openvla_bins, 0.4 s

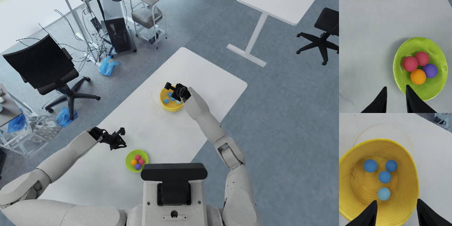R 42 -144 1335, -27 -14 95, 45 -89 0, 48. L -286 202 1237, 63 40 67, 34 63 -69, 23. Camera 1322, 0 -47 -88

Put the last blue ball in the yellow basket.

133 126 128 128 127 129 135 124 125 122 128 129 128 67
